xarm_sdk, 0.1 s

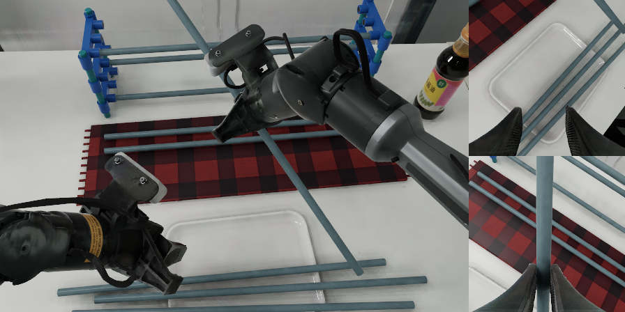R 396 -27 244, 50 24 -83, 58 -80 12, 12. L 207 91 204, 29 -49 -82, -69 -71 18, 40. Camera 11 12 717, 54 -3 -84, -3 -100 1
right.set_servo_cartesian([396.2, -27.0, 243.5, 171.8, -33.1, 40.6])
right.set_gripper_position(102)
left.set_servo_cartesian([206.7, 90.8, 204.0, 167.5, -32.7, -37.4])
left.set_gripper_position(338)

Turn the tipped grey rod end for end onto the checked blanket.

right.set_servo_cartesian([417.9, -17.2, 213.7, 162.3, -24.6, 60.7])
right.set_gripper_position(0)
left.set_servo_cartesian([196.5, 126.8, 173.6, 176.2, -26.1, -52.2])
left.set_gripper_position(337)
